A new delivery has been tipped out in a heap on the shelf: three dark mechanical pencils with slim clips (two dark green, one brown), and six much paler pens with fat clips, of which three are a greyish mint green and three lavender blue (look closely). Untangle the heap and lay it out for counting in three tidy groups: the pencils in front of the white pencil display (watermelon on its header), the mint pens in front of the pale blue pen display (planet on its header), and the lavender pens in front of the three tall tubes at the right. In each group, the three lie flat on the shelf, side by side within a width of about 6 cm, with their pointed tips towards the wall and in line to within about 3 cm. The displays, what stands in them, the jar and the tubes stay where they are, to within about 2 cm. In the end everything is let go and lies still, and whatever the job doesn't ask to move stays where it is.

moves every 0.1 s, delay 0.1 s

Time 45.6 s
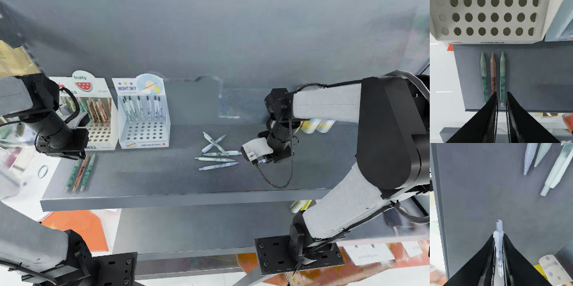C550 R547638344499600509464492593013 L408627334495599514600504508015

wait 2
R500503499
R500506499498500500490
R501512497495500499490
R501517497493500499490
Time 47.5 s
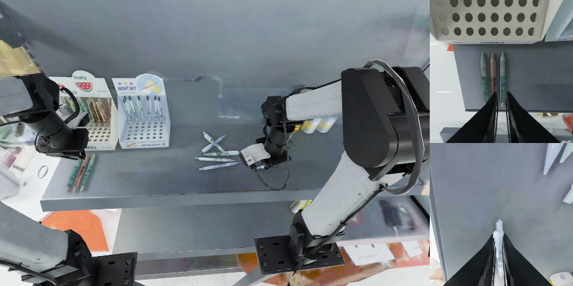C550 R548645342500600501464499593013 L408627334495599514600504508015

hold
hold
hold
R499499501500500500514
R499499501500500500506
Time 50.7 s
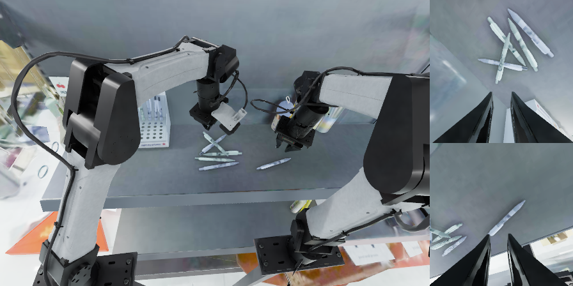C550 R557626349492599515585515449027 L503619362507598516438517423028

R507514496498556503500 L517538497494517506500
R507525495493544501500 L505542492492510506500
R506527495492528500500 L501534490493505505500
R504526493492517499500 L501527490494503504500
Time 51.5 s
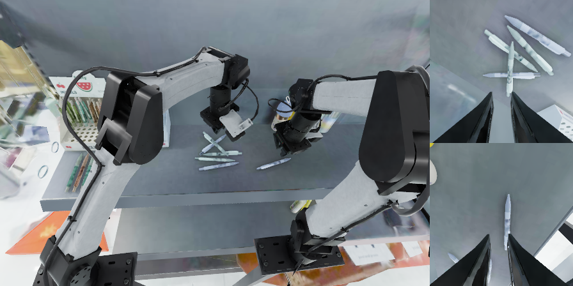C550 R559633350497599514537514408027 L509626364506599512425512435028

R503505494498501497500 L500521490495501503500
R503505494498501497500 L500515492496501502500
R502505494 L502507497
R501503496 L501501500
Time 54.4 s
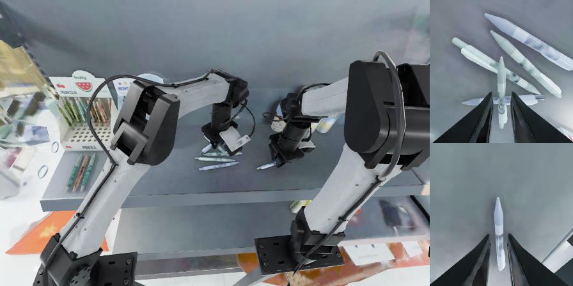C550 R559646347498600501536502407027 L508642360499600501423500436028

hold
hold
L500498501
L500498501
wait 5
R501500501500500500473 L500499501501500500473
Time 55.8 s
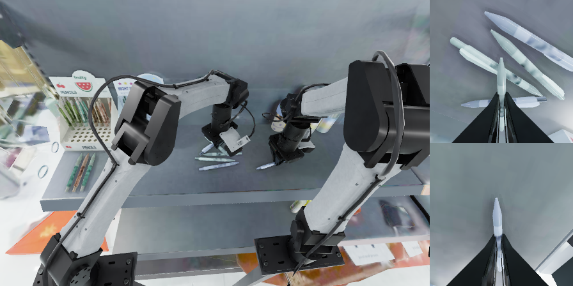C550 R559646347498600501536501407010 L508643360499600501423500436009

R500491503503500500491 L501486502502500498492
R501483505506500500491 L502473503505500497492
R501476506508500500491 L502466503505500496492
R500469506510500500491 L501460502506500495492
R511460512513494498491 L494454502507492494492
R521453518515488496491 L484453501506483493492
R540462517510471494491 L467461489504466493492
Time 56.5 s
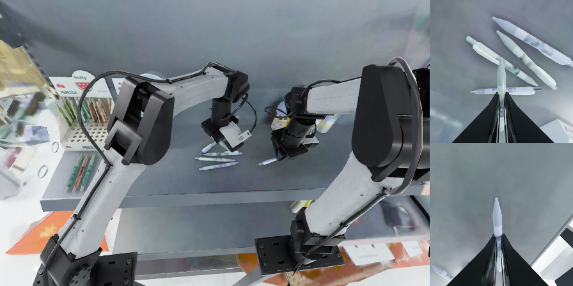C550 R560639348499600508539508408010 L508634361502600506425505434009

R552475513504457491491 L456470481502452493492
R564486508499440488491 L440479474500437493492
R569492508497428485491 L433484474501427493492
R568496508497424485491 L431489475500420492492
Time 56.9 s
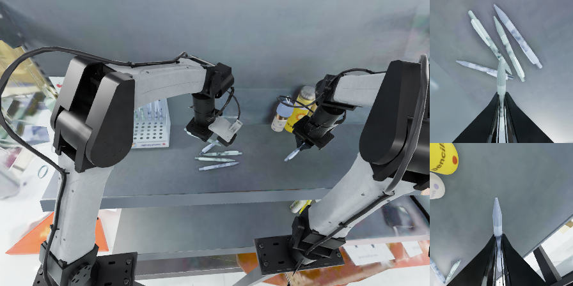C550 R579631353502599513570508429010 L495627354504599511460511409009

R565498508497423486491 L432493477500418491492
R551505507496436489491 L436497480500417489492
R537511507496449492491 L437499480499417489492
R511517501495467498491 L442499482498417487492
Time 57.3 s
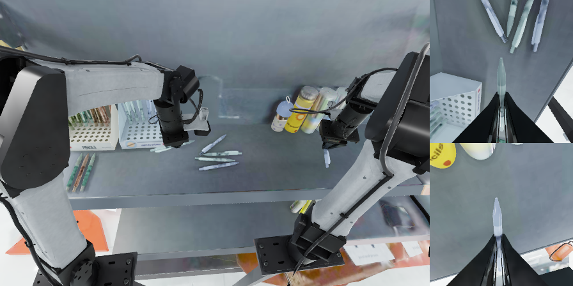C550 R599633355506599511599496485010 L473626346502599513538511408009

R496520498495480502491 L446499484498418485492
R493513499497490502491 L450501488499422486492
R495507500499495501491 L454503491499427486492
R496503500 L466517492496442491492
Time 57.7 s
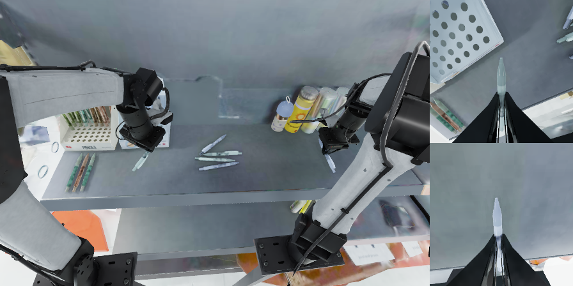C550 R600638354503600506600496506010 L454626342501599514593504464010

R496502500 L476529492492455494492
R496502500 L491529492491475496492
R496502500 L500527491491488498492
R495502499 L503517491494495498492
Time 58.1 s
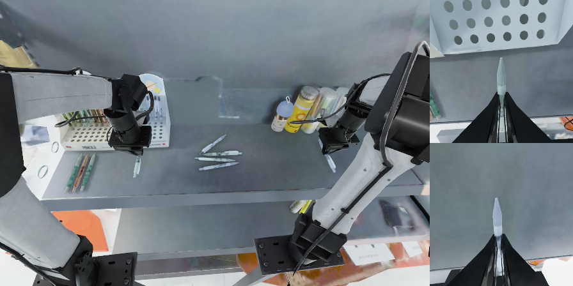C550 R600639354504600506600496507010 L447632342500599510600500504010

R496502498 L502510493496497498492
R497501499 L501508493497498498492
L501508493497498498492
L501508493497498499492
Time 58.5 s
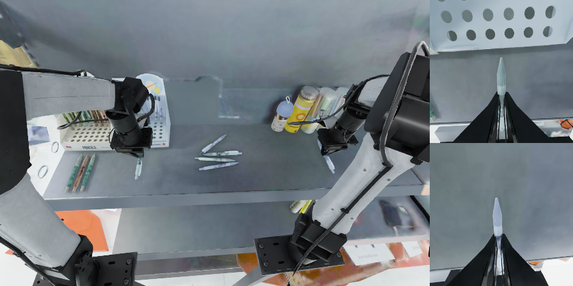C550 R600639354504600505600496508010 L447634342500600509600499506010

L500508492497498499492
L500506494497498499492
L500504497
L500502499
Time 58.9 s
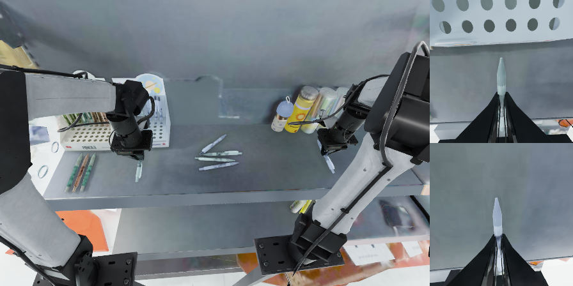C550 R600639354504600505600496508010 L448635340501600507600499507010

hold
hold
hold
R500502500 L500503499
R500505500499500501491 L500506499498500501492
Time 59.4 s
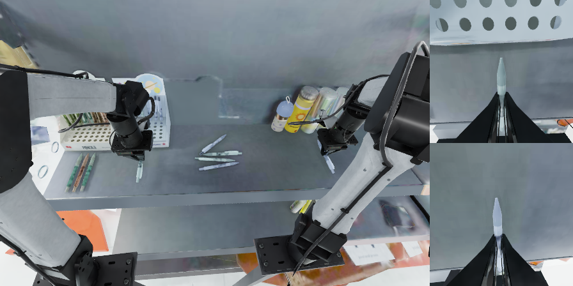C550 R600639354504600506600496508010 L448636340501600506600498507010

R499511499498500502491 L500512499497500501492
R499517498496500503491 L499516501496500501492
R499520497495500503491 L499515501497500501492
R499520497495500503491 L499513501497500501492
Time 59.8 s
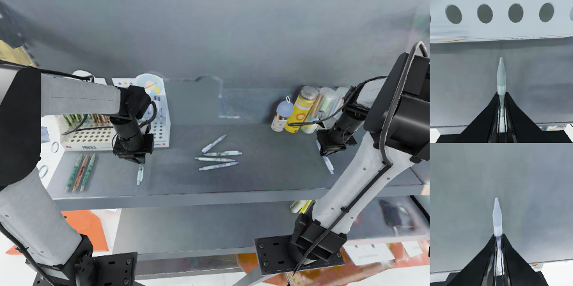C550 R599642354503600504600497508010 L448640339501600502600499508010

R500514499497500502491 L500507501
R500511499 L500505501
R500508499 L500502502
R500507499 L500501502
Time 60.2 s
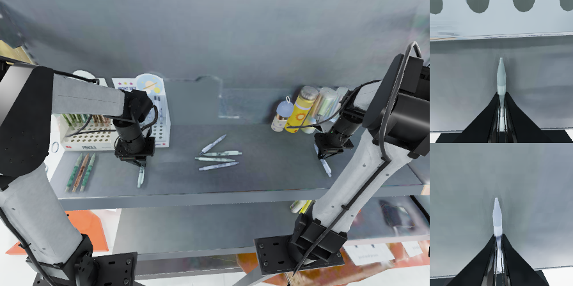C550 R599645353501600502600498508010 L448643339500600499600500508010

R499507498
R499507498 L500501502
R499506498
R499506498 L499501502
R499505498
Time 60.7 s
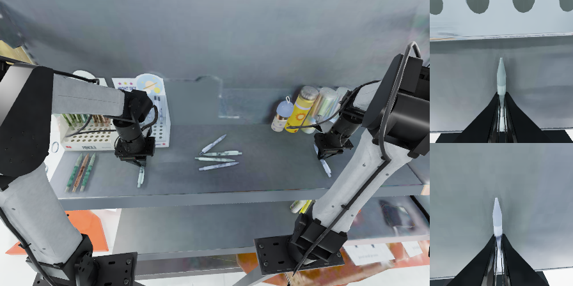C550 R599646353501600502600499508010 L448643339500600499600500508010

R500502499
hold
hold
hold
R501500500500500500514 L500501501500500500514
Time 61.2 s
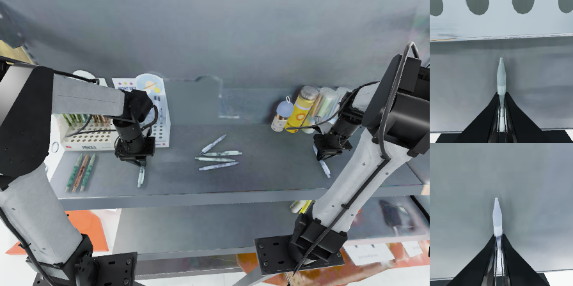C550 R599647353500600501600500508010 L448643339500600500600500508010

R501500500500500500506 L500501500500500500506
hold
L499497497
L500497498
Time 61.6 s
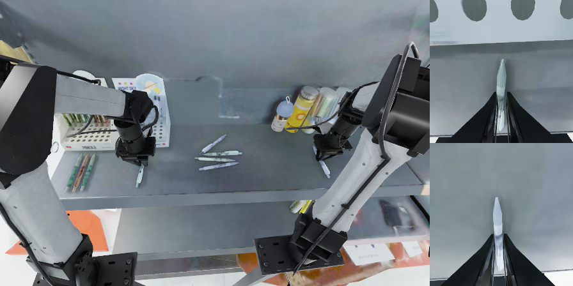C550 R599647353500600501600500509015 L448644340500600500600500508015

L500497498
L500497498
R501490502502500499500 L500489502503500499500
R502479504505500498500 L501480505506500499500
R502470504507500496500 L501473504508501499500
R503460505509500495500 L501470504508500498500
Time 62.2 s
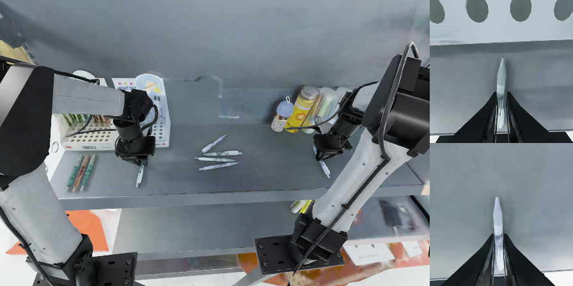C550 R599646353500600502600499509015 L448642340501600502600499508015

R502453503510500494500 L507463509510504498500
R501452501510500494500 L513457515512508498500
R501467500507500496500 L527463518510522501500
R500482499503501498500 L539471519508534504500
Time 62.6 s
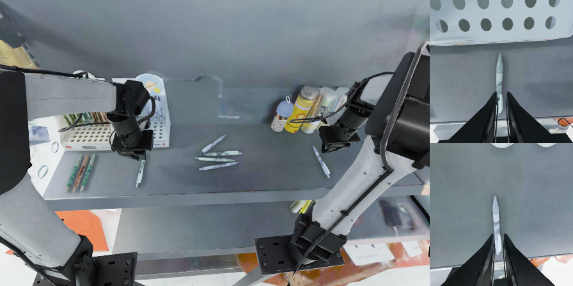C550 R599635354505599510599494509015 L449633341502600508600498504015

R500492499 L556478516506549506505
R500493499 L565484515505557508505
R501493500 L572488515505562508500
R501493500 L573489515505564508500
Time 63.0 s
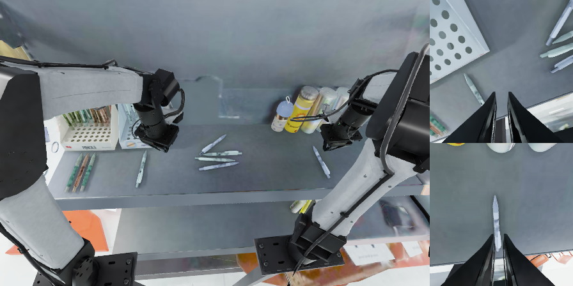C550 R599633354505599511599494509015 L469627344503599511590502457019

R500493500 L573490515506563507500
R500493500 L573492515506563507500
R501493501 L569495514506559506500
R502493501 L565498514506555506500
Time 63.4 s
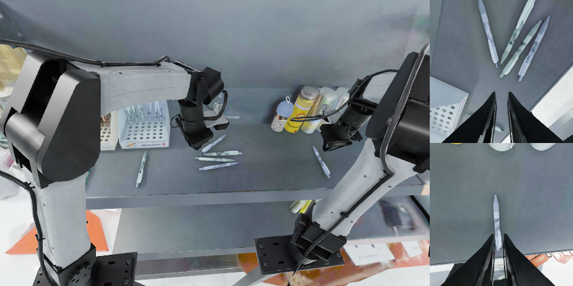C550 R599633354505599510599494509015 L493626347505599511547507412019

R502493502 L549505512504543505500
R502494502 L536511511503533505500
R502495502 L518518503499520504500
R501497502 L508522497496512502500
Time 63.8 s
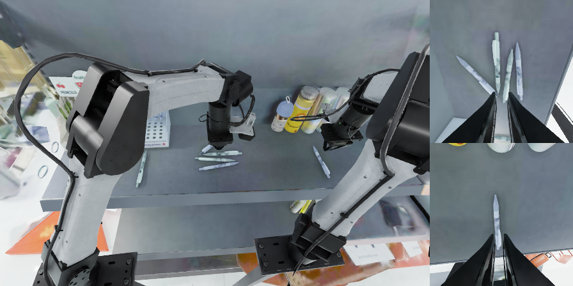C550 R599632354505599511599494508015 L508629349505599510507509401019

R501498501 L505514497497507501500
R501498501 L503508497498505501500
R502498501 L504506498498504500500
R501499501 L504505498498503500500
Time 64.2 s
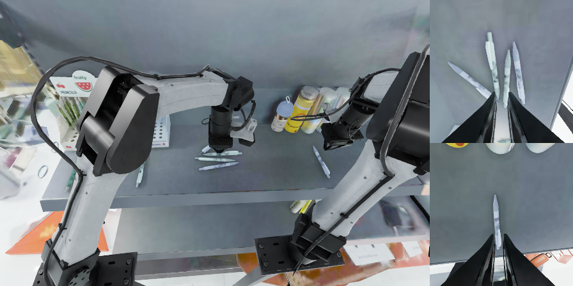C550 R599632354506599511599493508015 L509632349503600508500508400019

L504505498498503500500
L504505498
L505503499
L504500499
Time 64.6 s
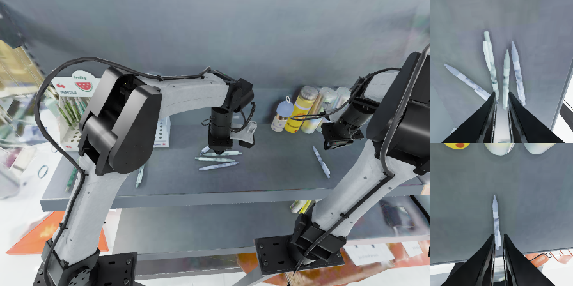C550 R599632354506599511599493508015 L508634349502600506499506400019

L504498500
L504497501
L503497502
L501498501
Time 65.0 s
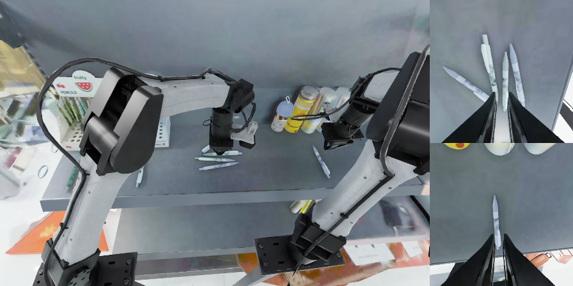C550 R599632354506599511599493508015 L509634348503600506498506400019

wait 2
L499504500
L499508499499499501500
L497518497497500503500
L496527496495500505500
L496529496495500505500
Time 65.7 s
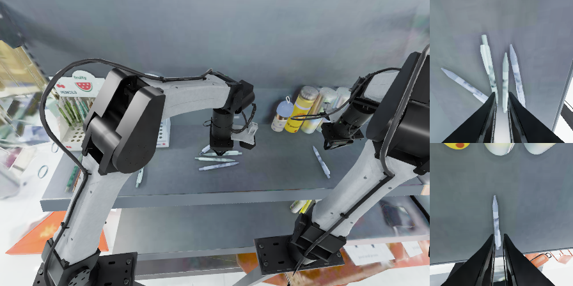C550 R599632354506599511599493508015 L509636348502600504497505400019

L496525497496500504500
L498514498
L499508499499500501500
L499504500
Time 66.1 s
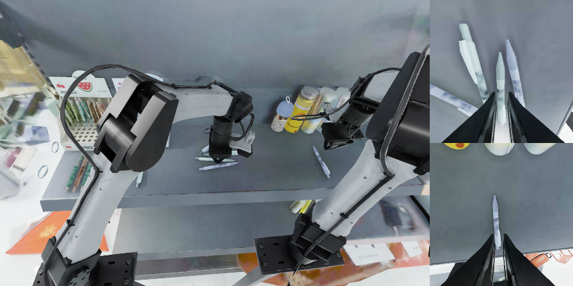C550 R599632354506599511599493508015 L508643347497600500497499400019

L499504500
L500503500
L500502500
L500502500
L500502500
L500502500
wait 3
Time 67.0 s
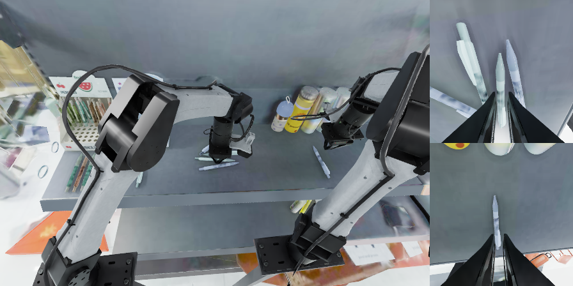C550 R599632354506599511599493508015 L508644347497600499497499400019

hold
L499501500500499500481
L499501500500499500481
L499501499500500500492
